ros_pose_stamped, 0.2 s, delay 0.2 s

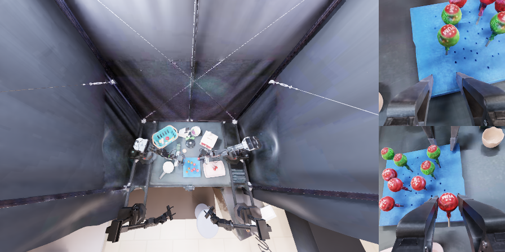R -60 -85 95, -11 77 -63, 98 -3 -20, 22. L -70 60 32, -13 -80 -58, -99 17 0, 31. Camera -252 44 1246, 44 -3 -90, 0 -100 3
right_pose: {position: {x: -0.0601, y: -0.0852, z: 0.0951}, orientation: {x: -0.677, y: -0.597, z: -0.238, w: 0.359}}
right_gripper: {position: 0.0224}
left_pose: {position: {x: -0.0704, y: 0.0599, z: 0.0322}, orientation: {x: 0.573, y: -0.680, z: 0.296, w: 0.348}}
left_gripper: {position: 0.0314}

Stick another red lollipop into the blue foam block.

right_pose: {position: {x: -0.0747, y: -0.0583, z: 0.1126}, orientation: {x: -0.584, y: -0.585, z: -0.351, w: 0.438}}
right_gripper: {position: 0.0071}
left_pose: {position: {x: -0.0703, y: 0.0609, z: 0.0293}, orientation: {x: 0.574, y: -0.682, z: 0.292, w: 0.345}}
left_gripper: {position: 0.0308}
